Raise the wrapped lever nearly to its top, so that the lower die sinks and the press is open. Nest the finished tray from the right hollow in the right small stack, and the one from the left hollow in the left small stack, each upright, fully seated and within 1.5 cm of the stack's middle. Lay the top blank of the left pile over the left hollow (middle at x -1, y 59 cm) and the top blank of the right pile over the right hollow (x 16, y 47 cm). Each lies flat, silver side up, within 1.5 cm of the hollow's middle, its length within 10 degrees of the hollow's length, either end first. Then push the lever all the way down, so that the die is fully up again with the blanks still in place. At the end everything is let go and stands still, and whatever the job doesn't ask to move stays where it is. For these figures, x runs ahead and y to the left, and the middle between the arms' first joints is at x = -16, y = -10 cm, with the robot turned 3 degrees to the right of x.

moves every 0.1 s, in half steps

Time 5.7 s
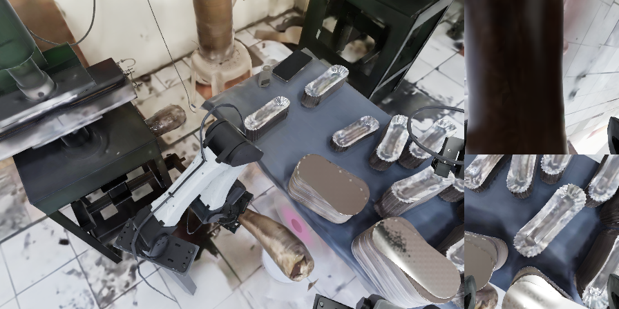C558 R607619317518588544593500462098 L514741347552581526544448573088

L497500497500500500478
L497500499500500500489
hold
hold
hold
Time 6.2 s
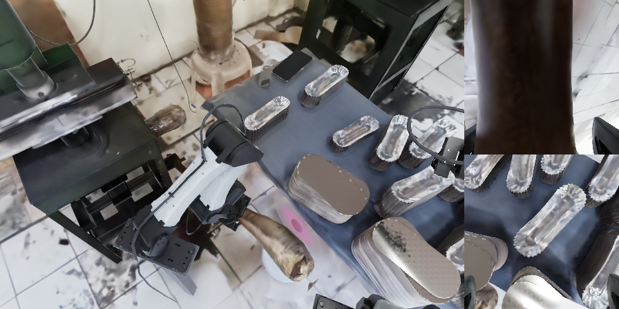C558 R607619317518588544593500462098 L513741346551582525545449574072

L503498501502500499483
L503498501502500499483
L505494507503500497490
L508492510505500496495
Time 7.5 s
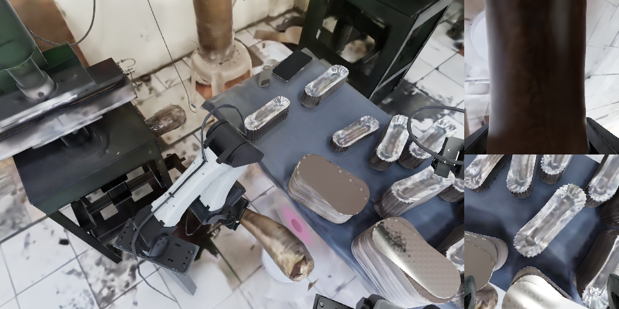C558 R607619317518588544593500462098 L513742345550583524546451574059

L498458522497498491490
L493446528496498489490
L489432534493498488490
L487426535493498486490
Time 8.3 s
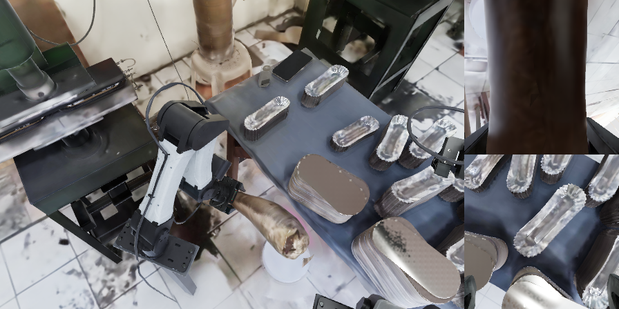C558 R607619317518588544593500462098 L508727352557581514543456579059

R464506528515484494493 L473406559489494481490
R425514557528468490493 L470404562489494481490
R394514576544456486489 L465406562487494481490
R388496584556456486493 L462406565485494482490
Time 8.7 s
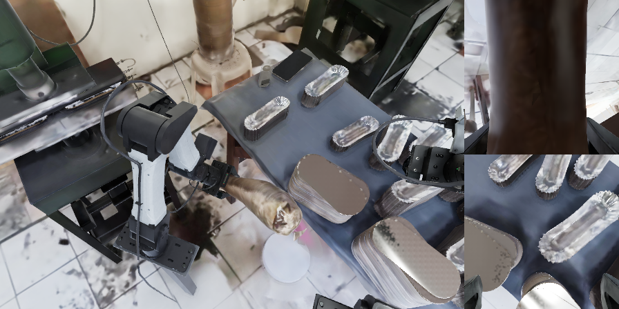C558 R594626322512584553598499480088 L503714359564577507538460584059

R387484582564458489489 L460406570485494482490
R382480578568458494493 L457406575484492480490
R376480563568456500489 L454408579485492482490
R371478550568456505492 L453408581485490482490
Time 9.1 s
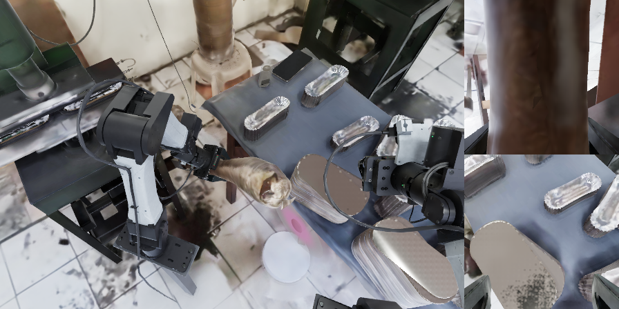C558 R573631330497569573600498506074 L498703367570571499535466587059

R367472532568456511489 L451412582488490485490
R364470518568454516493 L451416582488488485490
R365470499567454520490 L455424581490488485490
R368468483567454524493 L456428578490488485490
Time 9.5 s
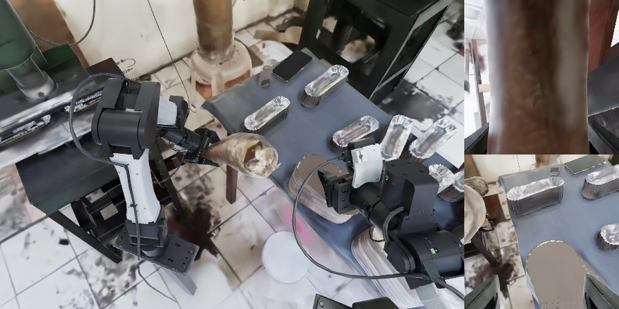C558 R551636328472548583594499533061 L493694375574567494533472590059

R370466467564454530490 L457434575493488486490
R375462457562454535493 L459436575493486488490
R418452473549470529500 L469450560496486489490
R459442494536486523500 L478460549499486492490
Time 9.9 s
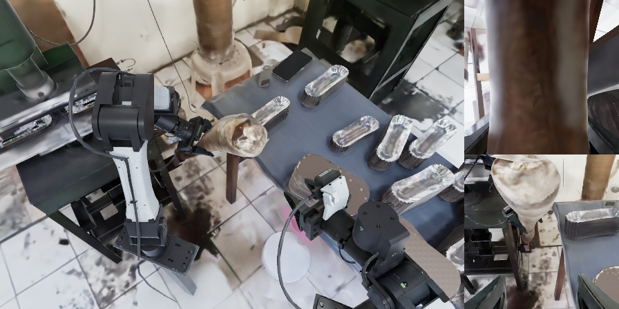C558 R533640321448529581584499554053 L489689380576564491532475591059

R490434508526498518500 L483468540502486493490
R496452508517500513500 L485470540502486495490
R500466504512502508500 L485470540502486495490
R500472504509502507500 L485470540502486495490
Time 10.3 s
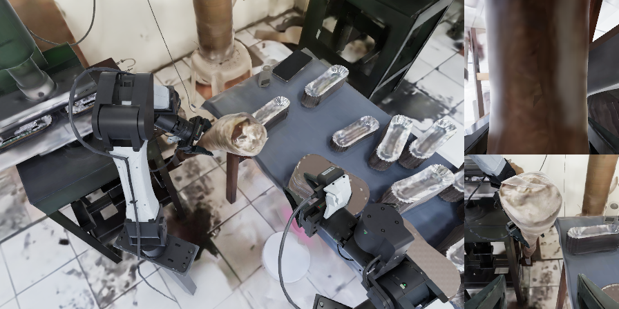C558 R532635321446521582583499555053 L489689380576564491532475591059

R500474504509502507500 L485470540502486495490
R500474504509500507500 L485470540502486495490
R500474504509500507500 L485470540502486495490
R499476503509500507500 L485470540502486495490
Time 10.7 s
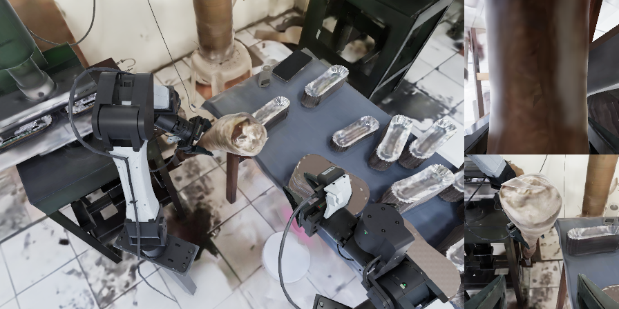C558 R532634321446520582584499555053 L489689380576564491532475591059

R500476504509502507500 L485470540502486495490
R501478504508502505500 L485470540502486495490
R501478502507500506500 L485470540502486495490
R501480502507500506500 L485470540502486495490
R499480503507500506500 L485470540502486495490
R501480502507502506500 L485470540502486495490
R501480502507502506500 L485470540502486495490
R501480502507500506500 L485470540502486495490
R501480504507500506500 L485470540502486495490
R499480503507500506500 L485470540502486495490
R499480503507500506500 L485470540502486495490
R499480503507500506500 L485470540502486495490
R499480503507500506500 L485470540502486495490
R499480503507500506500 L485470540502486495490
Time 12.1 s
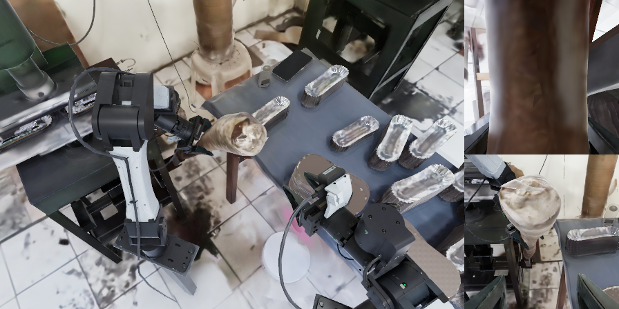C558 R532634322446519582584499555053 L489689380576564491532475591059

R499480503507500506500 L485470540502486495490
R499482503507500506500 L485470540502486495490
R501486502506500504500 L485470540502486495490
R500490500 L485472540502486495490
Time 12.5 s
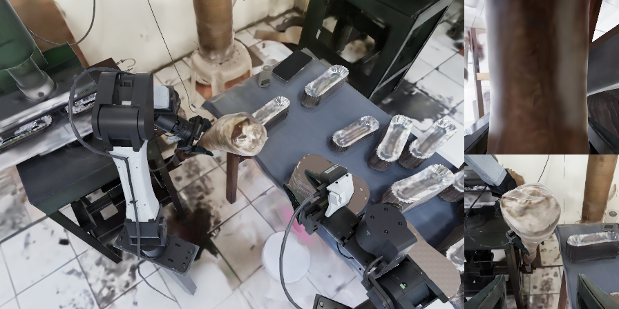C558 R532632322446516583584499555053 L489689380576564491532475591059

R500496500 L485470540502486495490
R484518525505500502500 L490478531505486496514
R467540550508500505500 L496484523508486497511
R455560570508500505500 L501490515510488498527
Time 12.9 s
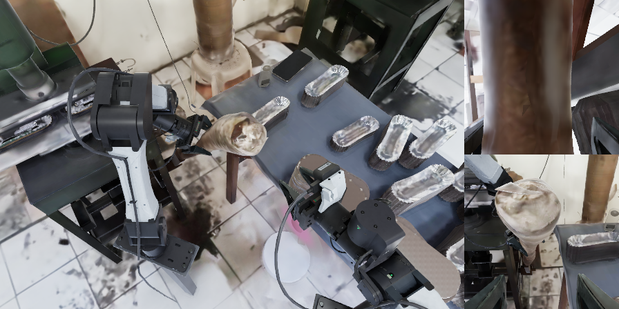C558 R529638327446518582584500555053 L488690383576565495528473592074

R452554573514502510500 L512492493508494499518
R452514573525502514500 L481464490506498500516
R453486575532504518500 L450438491502498499506
R457464574534504517500 L420426491502494512507
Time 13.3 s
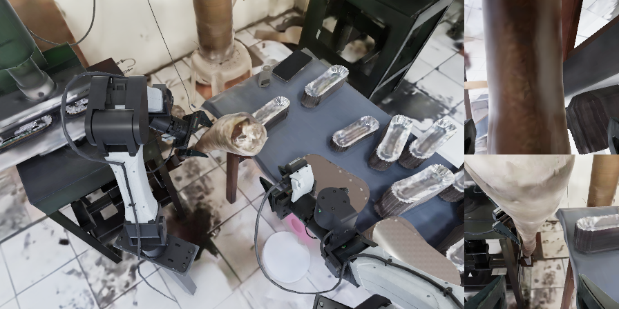C558 R522655338446521581583501555053 L483686384576565502525468592095

R456454572532504516500 L402424487502490523500
R463438561529502515500 L414446474499484539500
R469440550524502513500 L428470467499478549500
R477456536516502509500 L434488467499470556500
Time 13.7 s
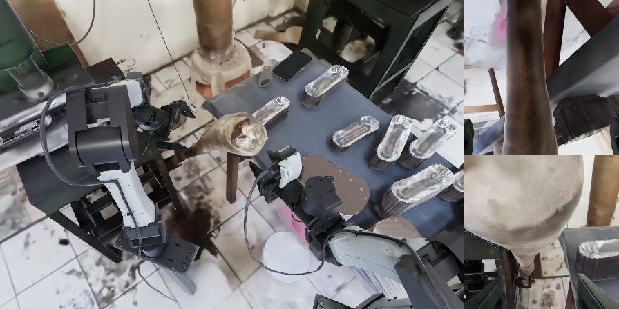C558 R516651347445510583583500555053 L469678384562577515521465591097

R481472528510502505500 L431500470499462556500
R480480527506502504500 L426496485505456554500
R481482528 L423492494511452552500
R476476532 L423482499516448549500
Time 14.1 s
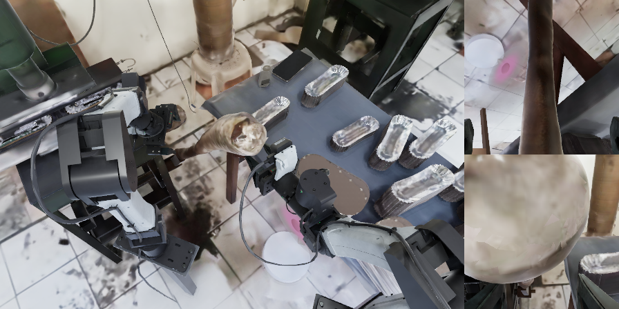C558 R514649350445508583583500555053 L460678382539588527513465593097

R475474535 L422476501521444546500
R472462540 L422468501526442542500
R470446545508504504500 L419464500527440537500
R466432551511504507500 L420458498530438534500
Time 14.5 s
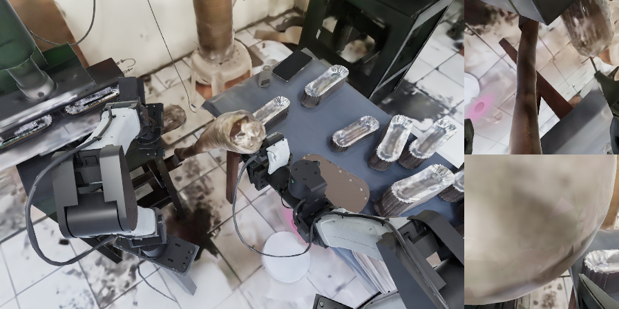C558 R511651355445514582583500556053 L448673382507587548495452588097

R463420556514504508500 L420454498533438531500
R460414559516504509500 L423450492538438527500
R461414561515504507500 L424446490539438524500
R460418564514504508500 L423442488542438521500
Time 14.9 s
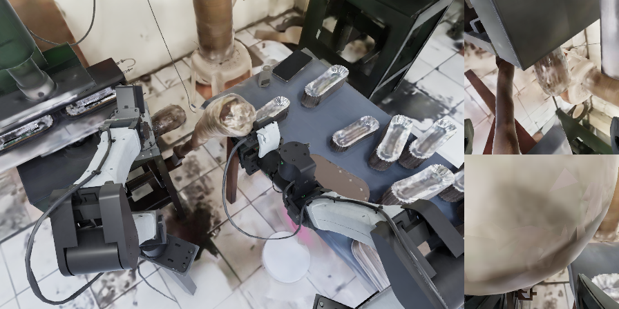C558 R505646363444513582583500556053 L438667380481576562478436573097

R460420564513504506500 L423438488542438521500
R458424567513504506500 L399450497529446515500
R458428567511506507500 L374460506516454509500
R457432567510506505500 L398474508508470504500
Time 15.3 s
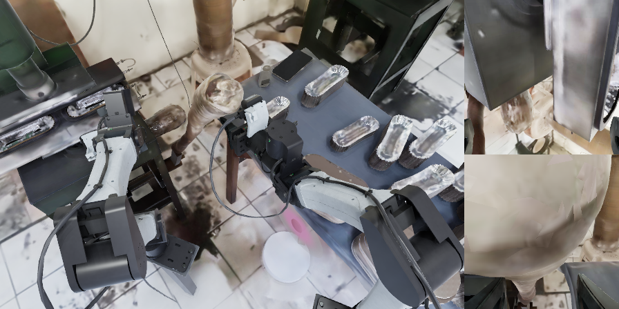C558 R498639373444511582582500557053 L422662379459567562463426556097

R457436567508506505500 L448474511506488504500
R457440567508506504500 L495472517506504504500
R458444565506504504500 L505476513505506502500
R461448561505504502500 L504478511503506503500
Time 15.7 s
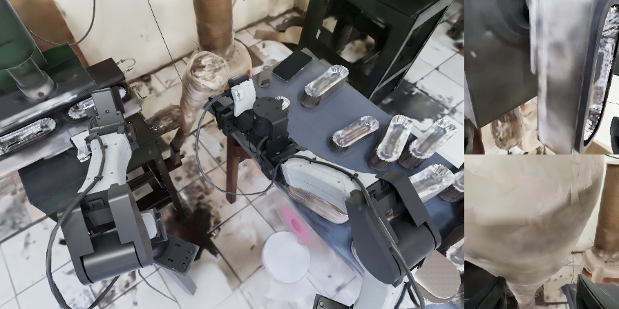C558 R492633382444509582582500557053 L418662379456566561461425553097

R462452559505506502500 L503480509503506503500
R466458553505506502500 L503480509501506504500
R471462547503506503500 L503480509501506504500
R475466537 L503480509501506504500
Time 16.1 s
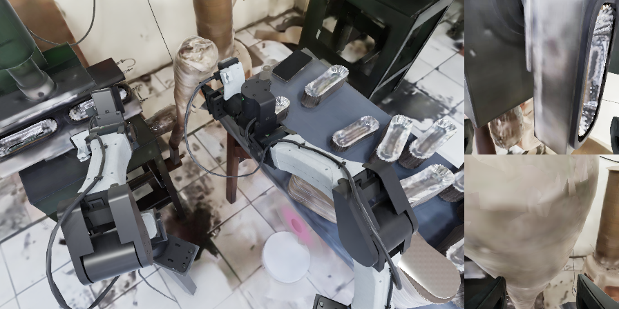C558 R487629390443508582582500557053 L418661380456566561461425553097

R480466533 L503480508
R487472522 L503482508
R492476514503504501500 L503482509
R496480508505504502500 L505482509
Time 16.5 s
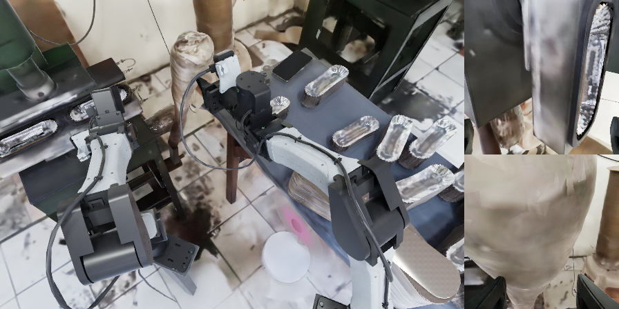C558 R485627393444509582582500557053 L418661380457566561461425554097

R496480506505504502500 L503482508
R496480506505504502500 L503482508
R496480506505504502500 L503482508
R496480506505504502500 L503482508
R496480506505504502500 L503482508
R496480506505504502500 L503482508
R498480505505504502500 L503482508
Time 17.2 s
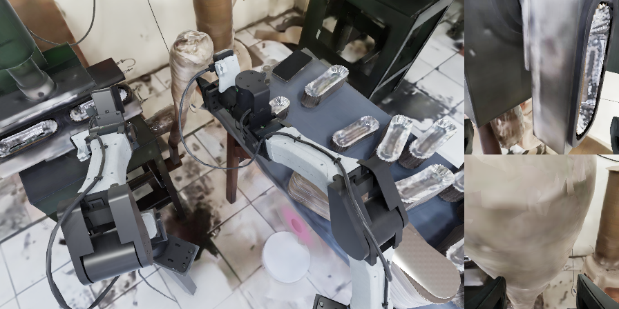C558 R484627394444509583583499556053 L418661380457566561461425554097

R499482503505504502500 L503482508
R501486502 L503482508
R501486502 L503482508
R501486502 L503482508
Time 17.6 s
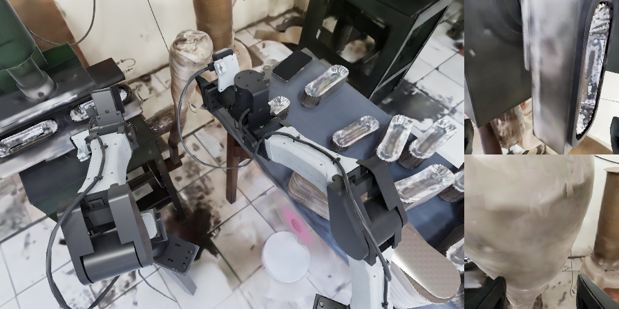C558 R484626394445509583583499555053 L418661380457566561461425554097

R501486502 L503482508
R500486500 L503484508
R501486502 L503490503
R501486502 L502496499
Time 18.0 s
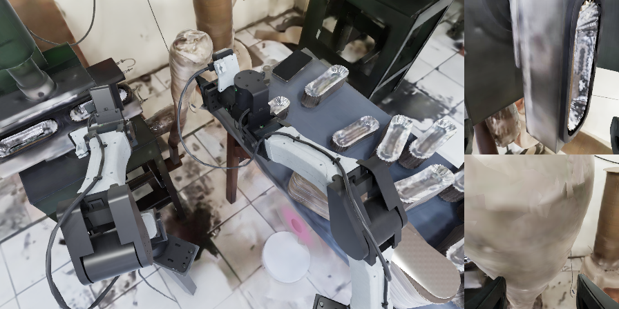C558 R484626394445509583583499555053 L418659381457564563463424553097

R500488500
R501486502
R501488502
R500486500
R500488500
R500488500
R501488502
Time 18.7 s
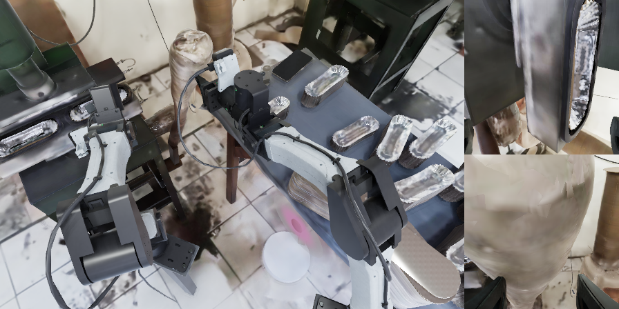C558 R484626394445509583583499555053 L418659381457565563464424554097

R498488505
R495488508
R492488514
R489488517
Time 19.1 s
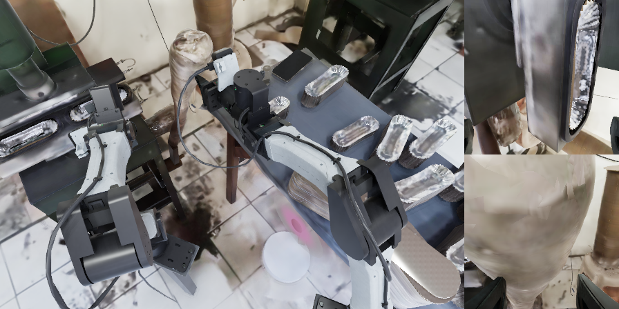C558 R484626394445510583583499555053 L418659380457565563463424554097

R500500500500500500500
R500500500500500500500
R502500499
R503500497
hold
R524494466503500501500 L495504517497498497500
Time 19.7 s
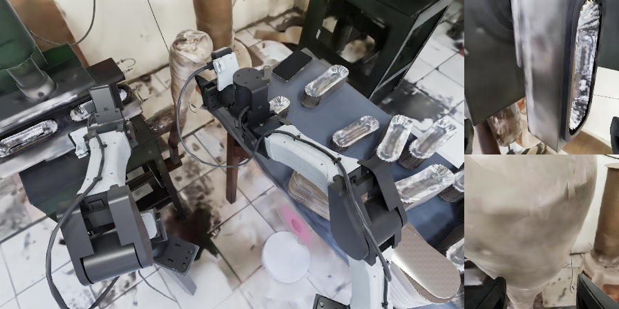C558 R484627394445511583583499555053 L418659381457565563463424554097

R548488433505502502500 L488508532494496496500
R569494393492504495506 L484514544491494493500
R579482373481506490506 L482522545490492491500
R582482363470508483510 L477538542493492494500
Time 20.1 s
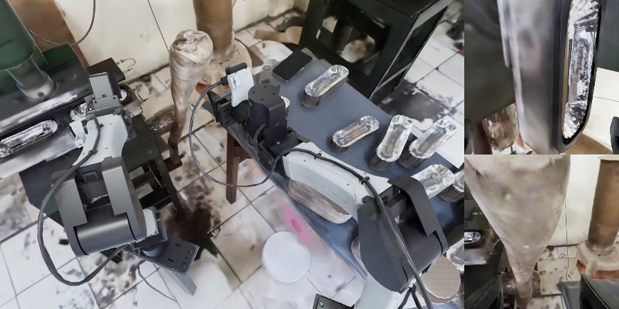C558 R494625380448515584585499553060 L416660388458569559462427557097

R583514356458508477507 L475552541496494495500
R585560356447508471509 L472566540499494496500
R592594355438508465506 L465564545503494497500
R595606352436508464508 L479548523500496494500
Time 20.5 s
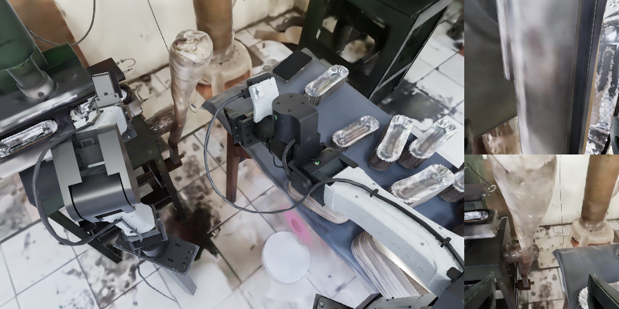C558 R506621359453531583587501549071 L413670393459572555459431560097

R598604349438508465506 L494534502491496488500
R602596343441508466508 L509524484486498484500
R604594342441508466505 L514528474478496480500
R606594342441508466507 L520540456473496478500
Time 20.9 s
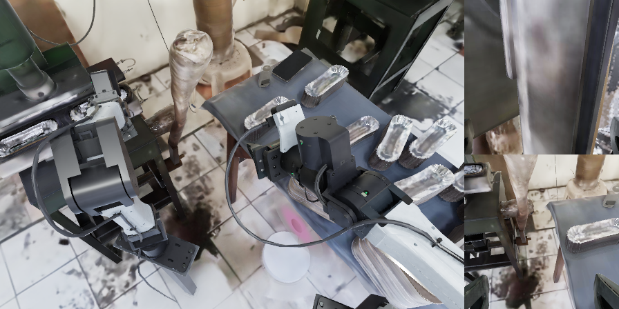C558 R519624339460551576589501546080 L414671394463576553456435563097

R607596339441506466505 L528546443468494476500
R581592378451504471500 L531548435466494476500
R554582420462502478500 L533542434468494476500
R530574455472502481500 L529534445474494482500
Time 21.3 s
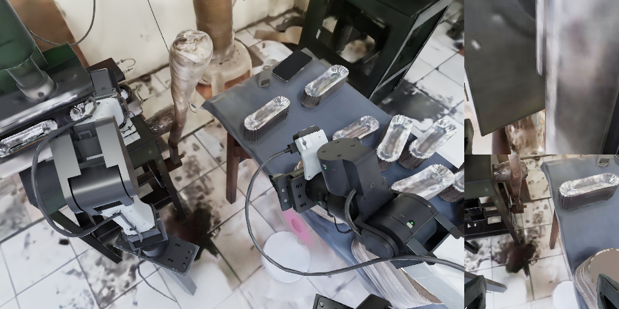C558 R528628324466564569590500544083 L416673390468583547452444567098

R521564469477500485500 L527536445475496484500
R516554473481500488500 L524536444475496486500
R515550477483500489500 L522536443475496486500
R513548478484500491500 L507524461488496496500
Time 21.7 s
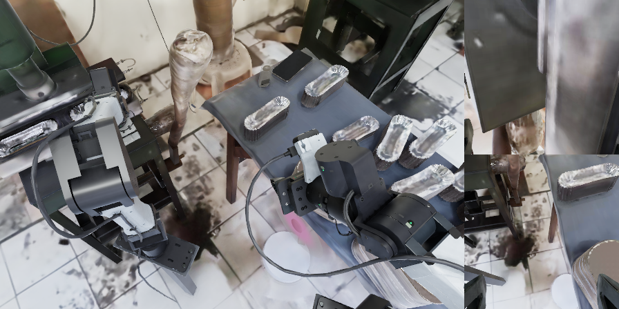C558 R529630323468566567590500543083 L417672390469583546451444567098

R513546478484500491500 L493514481500496504500
R513546478484500491500 L481502501510496511500
R513546478484500491500 L468494518520494518500
R511546479486500490500 L467490527524492525500
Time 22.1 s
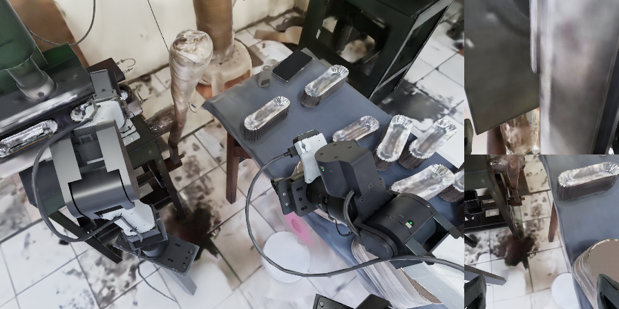C558 R529630323468567567590500543083 L416672391467580550453440565098

R511544479486498490500 L468486529529488528500
R512544481486498490500 L470486528530484529500
R512544481486498490500 L472484527532482529500
R512544481486498490500 L464496537534484528500
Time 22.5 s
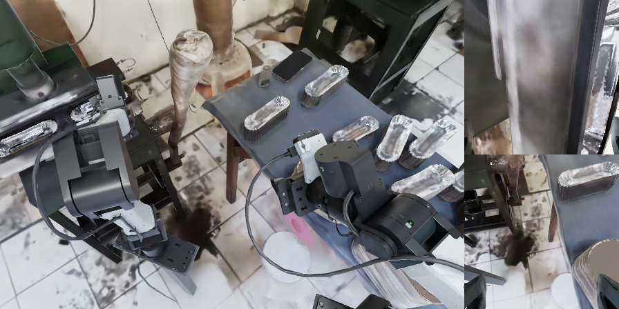C558 R529630323468567567590500543083 L413670395456568558459427555098

R512544481486498490500 L456514542533486526500
R512544481486498490500 L447486547536488529500
R512544481486498490500 L445442552543492535500
R510538481486498492500 L453430545539494530500
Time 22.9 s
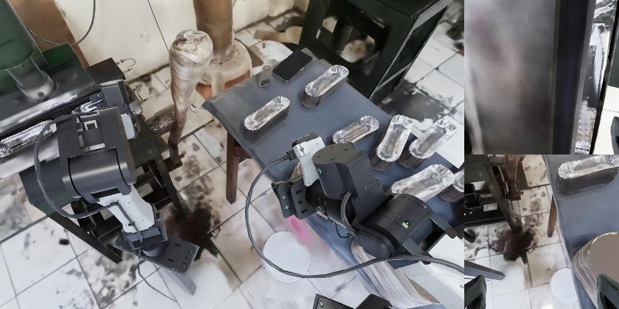C558 R530634322470570565590499543083 L409671402447554566468416543098

R508524486492498495500 L457448535530492523500
R503510490 L457448535530490517500
R500506494 L457446533529490515500
R499504496 L459444532528490513500
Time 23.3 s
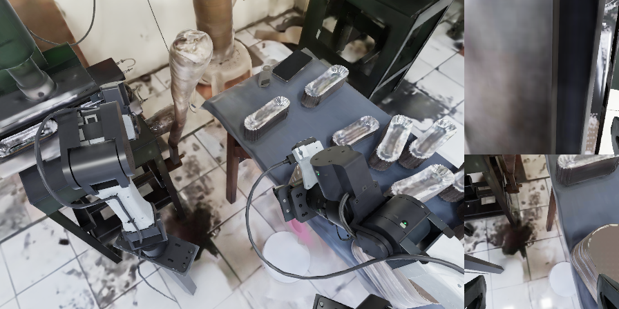C558 R531635321471572563590499543083 L407672404446551567471414542098

R500504496 L461444532526492514500
R500502496 L462442531526492512500
R500502496 L465442532526492512500
L465442532526492512500
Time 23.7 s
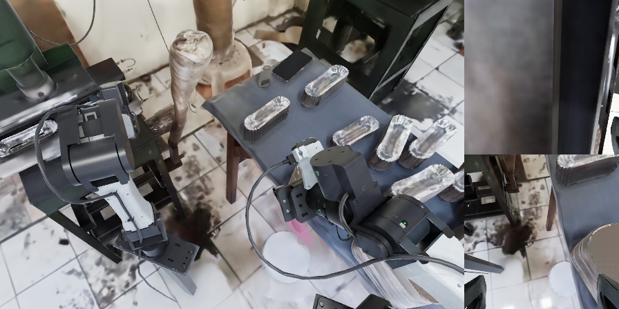C558 R531636321471572563590499543083 L406673405446551567471414542098

L463442533526492512500
L473458525519492506500
R499502496 L478476517513492500500
L486492507507492495500
